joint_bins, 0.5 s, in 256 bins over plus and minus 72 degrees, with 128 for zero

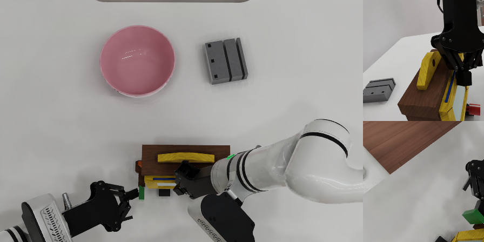R joints 47 95 -137 -90 -108 -57 99, 274 7 125, 1 50 -87, 62 68 39, 0. L joints 9 -98 123 79 -118 -38 125, 268 92 99, 44 -75 -50, -90 -35 -26, 0. Camera 165 5 950, 27 0 -96, 0 -100 0

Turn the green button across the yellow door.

128 128 128 128 128 128 128 0 127 129 135 137 134 138 118 0
